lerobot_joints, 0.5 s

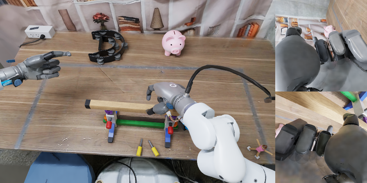R joints -42 -51 -43 -154 -50 -61 52, 424 -34 201, 3 34 -94, -100 7 -1, 37, tips -40 -141 235, -38 -188 235, -9 -140 134, 11 -142 126, 27 -153 114. L joints 46 51 -4 -87 -53 43 -43, 569 272 290, 3 -97 25, 61 -18 -77, 38, tips -43 145 229, -41 192 229, -13 148 138, 9 151 137, 24 157 119. Camera 111 -3 786, 53 2 -85, 3 -100 0
{"right_j1.pos": -41.5, "right_j2.pos": -50.8, "right_j3.pos": -43.4, "right_j4.pos": -153.7, "right_j5.pos": -49.9, "right_j6.pos": -60.6, "right_j7.pos": 51.8, "right_grip.pos": 39, "right_thumb_x.pos": -39.9, "right_thumb_y.pos": -141.3, "right_thumb_z.pos": 234.5, "right_index_x.pos": -38.0, "right_index_y.pos": -188.2, "right_index_z.pos": 234.8, "right_middle_x.pos": -8.6, "right_middle_y.pos": -139.9, "right_middle_z.pos": 134.0, "right_ring_x.pos": 11.1, "right_ring_y.pos": -142.1, "right_ring_z.pos": 126.2, "right_little_x.pos": 27.2, "right_little_y.pos": -152.6, "right_little_z.pos": 113.9, "left_j1.pos": 46.2, "left_j2.pos": 51.4, "left_j3.pos": -4.3, "left_j4.pos": -87.2, "left_j5.pos": -53.0, "left_j6.pos": 42.7, "left_j7.pos": -43.4, "left_grip.pos": 41, "left_thumb_x.pos": -42.5, "left_thumb_y.pos": 145.1, "left_thumb_z.pos": 228.6, "left_index_x.pos": -41.3, "left_index_y.pos": 192.1, "left_index_z.pos": 228.9, "left_middle_x.pos": -13.0, "left_middle_y.pos": 148.4, "left_middle_z.pos": 138.3, "left_ring_x.pos": 9.0, "left_ring_y.pos": 150.8, "left_ring_z.pos": 137.3, "left_little_x.pos": 24.0, "left_little_y.pos": 157.3, "left_little_z.pos": 119.4}

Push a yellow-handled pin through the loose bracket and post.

{"right_j1.pos": -42.2, "right_j2.pos": -50.1, "right_j3.pos": -41.6, "right_j4.pos": -153.9, "right_j5.pos": -51.1, "right_j6.pos": -59.8, "right_j7.pos": 54.2, "right_grip.pos": 42, "right_thumb_x.pos": -39.9, "right_thumb_y.pos": -141.3, "right_thumb_z.pos": 234.5, "right_index_x.pos": -37.7, "right_index_y.pos": -187.4, "right_index_z.pos": 234.6, "right_middle_x.pos": -8.6, "right_middle_y.pos": -139.9, "right_middle_z.pos": 134.0, "right_ring_x.pos": 11.1, "right_ring_y.pos": -142.1, "right_ring_z.pos": 126.2, "right_little_x.pos": 27.1, "right_little_y.pos": -152.8, "right_little_z.pos": 113.8, "left_j1.pos": 46.2, "left_j2.pos": 51.4, "left_j3.pos": -4.3, "left_j4.pos": -87.2, "left_j5.pos": -53.0, "left_j6.pos": 42.7, "left_j7.pos": -43.4, "left_grip.pos": 43, "left_thumb_x.pos": -42.5, "left_thumb_y.pos": 145.2, "left_thumb_z.pos": 228.6, "left_index_x.pos": -41.2, "left_index_y.pos": 191.8, "left_index_z.pos": 228.9, "left_middle_x.pos": -13.0, "left_middle_y.pos": 148.4, "left_middle_z.pos": 138.3, "left_ring_x.pos": 9.0, "left_ring_y.pos": 150.8, "left_ring_z.pos": 137.3, "left_little_x.pos": 24.0, "left_little_y.pos": 157.3, "left_little_z.pos": 119.4}
